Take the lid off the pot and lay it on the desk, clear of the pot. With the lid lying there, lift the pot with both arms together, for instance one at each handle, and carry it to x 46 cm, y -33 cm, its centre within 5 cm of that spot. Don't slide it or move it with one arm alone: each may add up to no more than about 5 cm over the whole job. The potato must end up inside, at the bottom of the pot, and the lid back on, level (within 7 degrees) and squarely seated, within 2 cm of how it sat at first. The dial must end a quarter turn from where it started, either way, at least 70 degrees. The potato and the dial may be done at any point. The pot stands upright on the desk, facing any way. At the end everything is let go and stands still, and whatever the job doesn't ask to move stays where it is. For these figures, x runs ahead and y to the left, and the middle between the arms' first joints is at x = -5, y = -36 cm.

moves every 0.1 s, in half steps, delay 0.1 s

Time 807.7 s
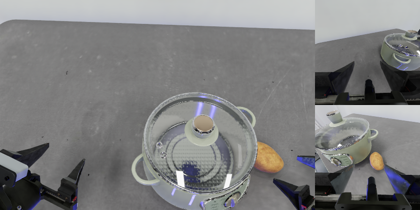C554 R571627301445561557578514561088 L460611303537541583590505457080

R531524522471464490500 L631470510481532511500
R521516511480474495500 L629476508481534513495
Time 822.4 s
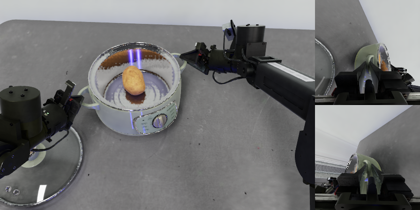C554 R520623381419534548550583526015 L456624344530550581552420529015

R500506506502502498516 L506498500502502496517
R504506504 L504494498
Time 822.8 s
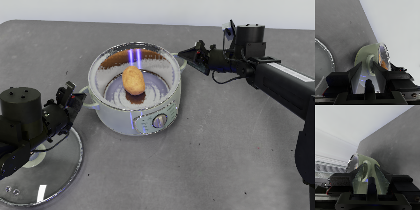C554 R520623381419534548550583526033 L456624343531549581552419529034

R546468459498512506500 L471484448495500520507
R552448439497518510500 L456492433494502534507
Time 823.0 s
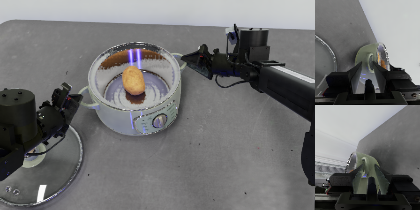C554 R523624377420535549550583523033 L454622340530550581553420529035

R539444416493528516508 L441506419489504553515
R524452402491534521508 L433514412484504565512
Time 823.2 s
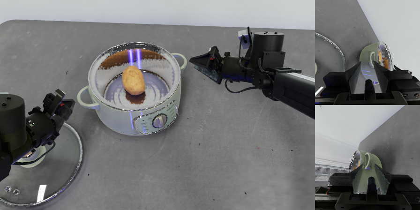C554 R527619369422533553548586517035 L450620333524554580562428530043

R498470392489540523509 L427526410482502573517
R477482387487542525506 L425534412483502577512
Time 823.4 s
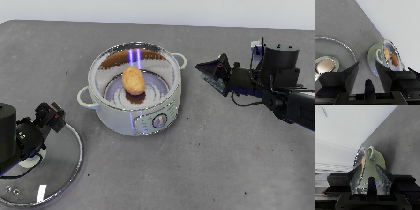C554 R529616358426531560544589508041 L443621325513561578576443532054

R461496390488542527507 L427540420482504575510
R458506396488544527505 L434540430484504573505
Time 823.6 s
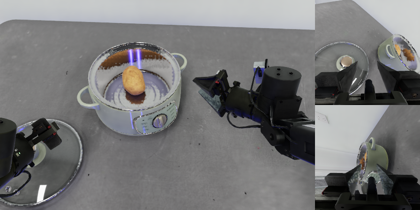C554 R525616345432529567538592499046 L437624317499567574587464534063

R451524413488544527505 L447538445487502559500
R446534427488544527500 L457532458491500547500
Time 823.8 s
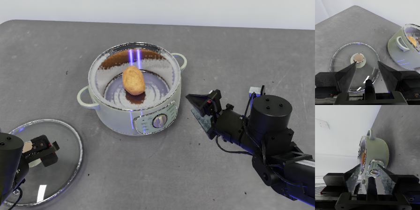C554 R520618334438528573531595489049 L431628311485569571593486533066

R453538455491540523500 L477514479496500526500
R463534476493534518500 L490502493499500510500
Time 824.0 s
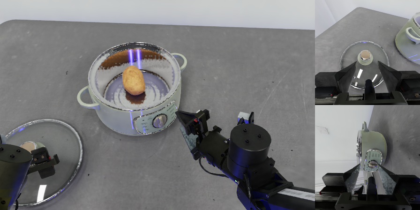C554 R513623327445528578523596482051 L428631307476568569594499533066

R481522491497524514500 L496498498
R492510496498516508500
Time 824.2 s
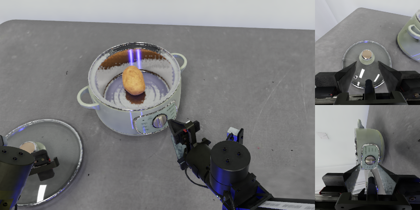C554 R510626324450528582517596478051 L427631307475568569594501533066

R502500502500510504500
R504500502500506502500
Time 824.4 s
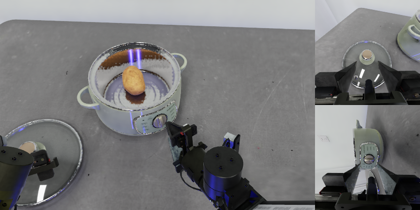C554 R509627324452527584514596477051 L427631307475568569594501533066

R506498504
R504500502
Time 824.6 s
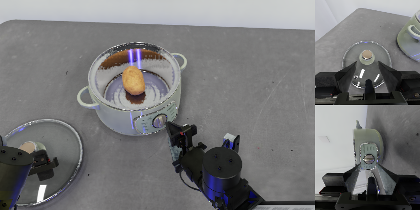C554 R509627324453527584513596477051 L427631307475568569594501533066

R504500502
R504500502
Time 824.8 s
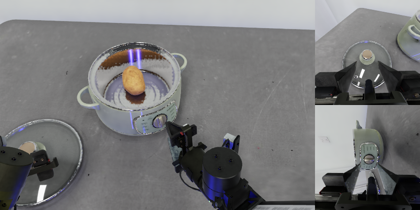C554 R509627324453527584513596477051 L427631307475568569594501533066

R504500502
hold
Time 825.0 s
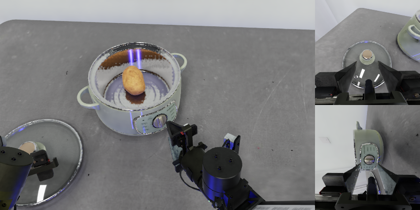C554 R509627324454527585513596477051 L427631307475568569594501533066

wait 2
R493506514 L495514516
R484512529 L492530531
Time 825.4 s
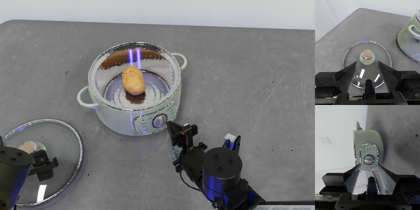C554 R509627325454527585513596477051 L426631307474568569594502534066

R480512535 L493538543
R482510535 L495536548504504496500
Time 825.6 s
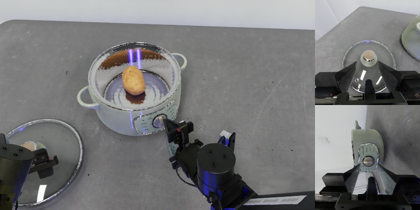C554 R507629328454527585513596476051 L424635310472568568594503535066

R487508525 L499528542504504496500
R493504514 L502520534504504498500
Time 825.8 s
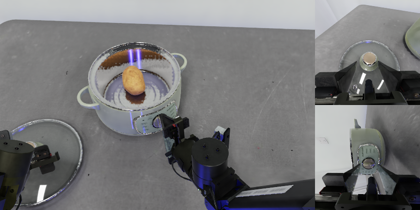C554 R505630331454527585513596477051 L423639314473568568594503535066

R496502506500498500483 L503510522504504498492
R498500504500498500483 L505504514504502496492
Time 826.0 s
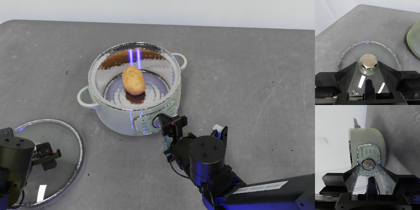C554 R505630332455527585513596477048 L423641316473568568594503534064

R500502502504496494474 L506502508502502496470
R500502500505494490481 L506502504500502498474
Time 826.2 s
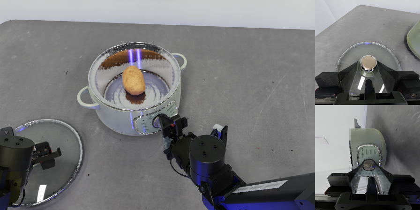C554 R505630332455526585513596477038 L423641317473567569594502534053

R498502500514490473481 L504492502500502498476
R498502500522486459481 L504484502500502498479
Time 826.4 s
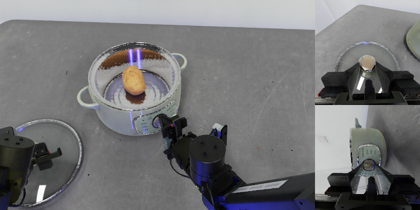C554 R505630332454526585517596480038 L423641317474568569594502534044

R500502500530482440490 L504464502500502500479
R500502500538478428490 L502444508504502500479
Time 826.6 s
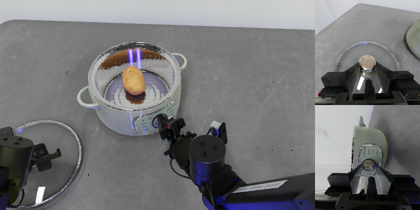C554 R505630332454526585531594488038 L423641316474569567594503533044

R500504500541476421490 L503412514508508500490
R500504500543474417490 L505384520512512497490
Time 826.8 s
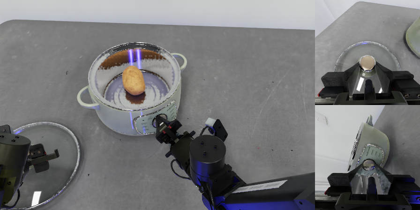C554 R505630332454526585551586502038 L423637315475571566595504531044

R500504500543474417490 L505362520510520497490
R500504500543474417490 L505354514508526498490
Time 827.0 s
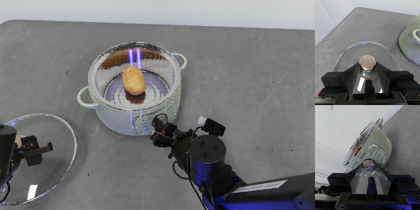C554 R505630332454526585570569517038 L423627316479570568596503527044

R500504500541476419490 L515360519508530500490
R500504500539478422490 L530372524508532500490
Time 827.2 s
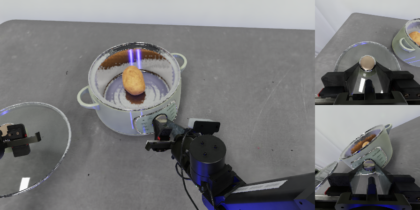C554 R504629332454525585583547531038 L423615316485571569598502519044

R500504500532482434490 L557398543508532498490
R500506500525486446490 L575420556508532498490
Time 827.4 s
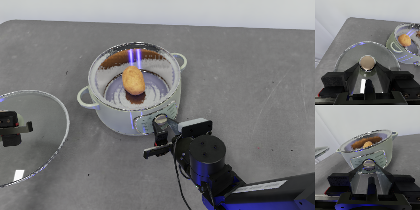C554 R504629332454525585588523541038 L426605318491571570600503509044

R500506500514490467490 L600446572510534495490
R502504500507494480490 L615460583512534495490
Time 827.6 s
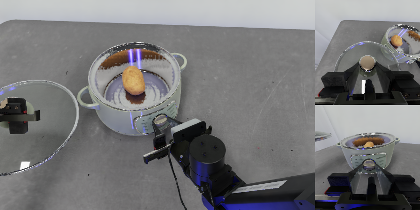C554 R504629332454525585588508546038 L433601323498572569600504499044

R500504500501498490515 L624464593514532493490
R500506500500498494515 L626460597515530491490
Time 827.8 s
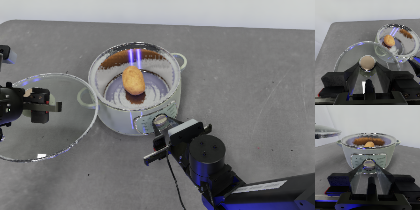C554 R504629332454526585588502547039 L443602329505574567599504488044

R502504498500500498511 L628456597517530491490
R504500494 L630458594515532491490
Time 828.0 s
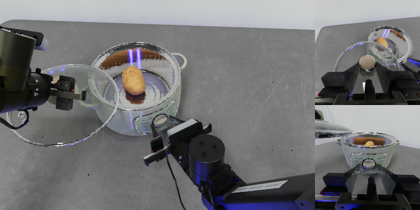C554 R504630332454527585588501547050 L454601337512574566598503479044

R515494477 L630460592515532489490
R526486464 L628462591513532489490
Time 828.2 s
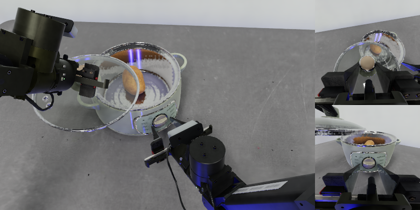C554 R505631331454528584588501547051 L465601345519573565595503469044

R547478445 L615462579513530491490
R566478430502502500500 L602464568512528491490
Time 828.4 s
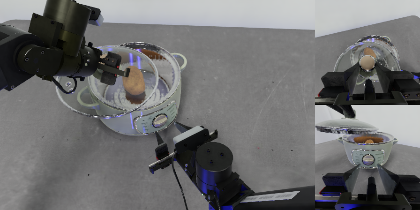C554 R509630326454528585588501547051 L476601353526573563592502460044

R570478430 L575466550510520491490
R568480434502502500500 L556468537510514491490
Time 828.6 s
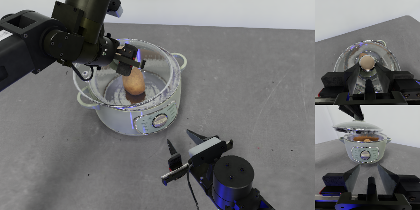C554 R516628319456527585589500546051 L484601358531573561589502454044

R551490451 L535468520510508491490
R534494466 L523466515512504491490
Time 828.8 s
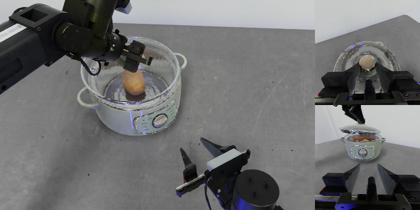C554 R522626313457527586590500545051 L487601360532573560587502451044

R515498483 L519464511512504491490
R502500494 L519462513512504491490
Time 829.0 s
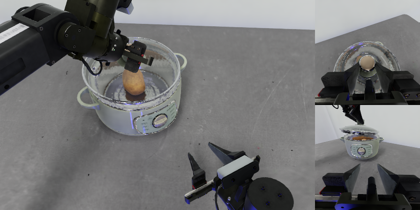C554 R525625311457527586590500544051 L487601360532574560587502451044

R498500498 L519462513512504491490
L519464513511502489490
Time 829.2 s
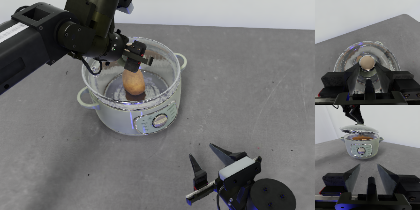C554 R526625310457527586590500544051 L488601360532573560587502450044

L515472511510502491490
L510480507508502494490
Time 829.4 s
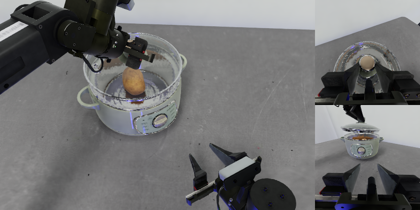C554 R526625310457527586589500545051 L489599361534571561587502450044

L504488504
L502492502
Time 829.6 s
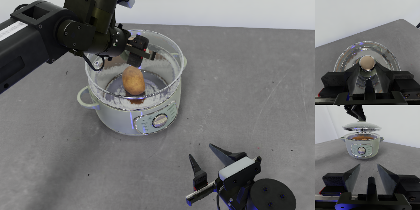C554 R525625310457527586589500545051 L489598362535570562586501450044

L500496500
hold
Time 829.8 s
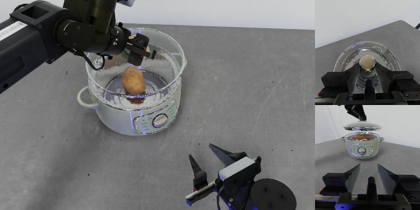C554 R525625310456527586589500545051 L490597362536569563586501450044

hold
L498504498506500498490
L496510498512500493490
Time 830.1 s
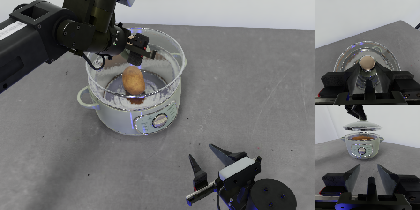C554 R525625310456527586589500545051 L490597362536568563586501450044

L496512500517500491490
L496510504521500491490
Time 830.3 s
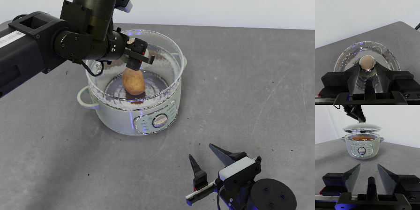C554 R525625310456527586589500545051 L489599361537566565586501450044

L496506506518498493490
L496504506514498493490
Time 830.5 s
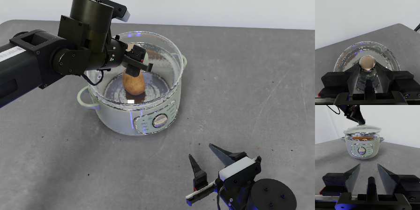C554 R525625310456527586589500545051 L489602360539562568586501449044

L496502504508500496490
L494502502
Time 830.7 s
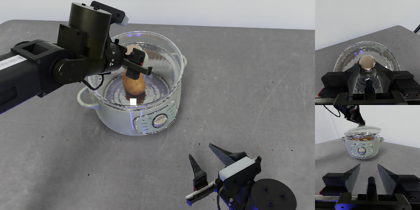C554 R525625310456527586589500545051 L489603360540559570586501449044

L494502498
L494502494
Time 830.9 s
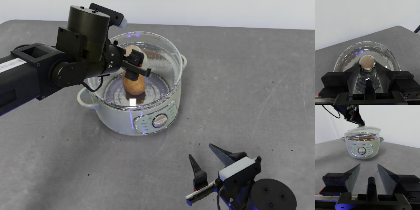C554 R525625310456527586589500545051 L488603360540558571586502450044

L494502496
L494508494
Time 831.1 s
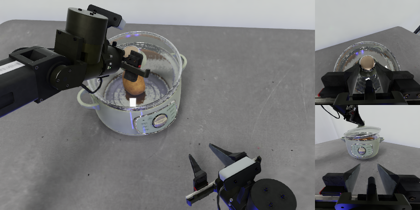C554 R525625310456527586589500545051 L488603360541557571586502450044

L496516498496500504490
L498524500492500506490
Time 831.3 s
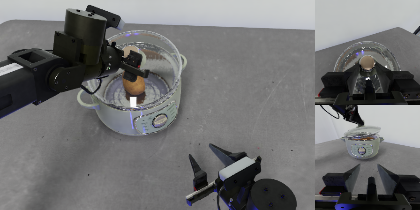C554 R525625310456527586589500545051 L487603360541556572586501450044

L500530502488500509490
L500536504487500509490
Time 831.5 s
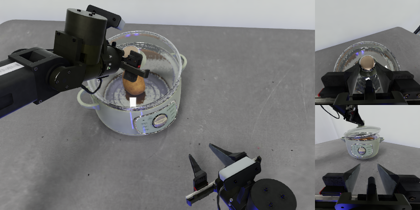C554 R525625310456527586589500545051 L488603360540557571586502450044

L500534502488500507490
L500524500492500504490
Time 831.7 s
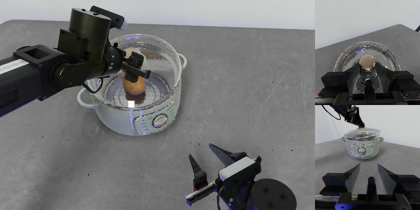C554 R525625310456527586589500545051 L488605360539560570587502450044

L500518498494500504525
L498516498494500502525
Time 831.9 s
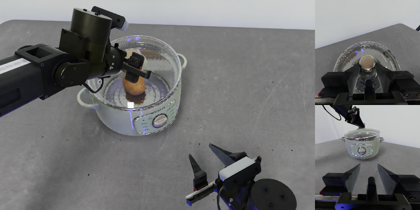C554 R525625310456527586589500545051 L488605361539560570586502450047

L496518496494500504518
L493536488488500507500
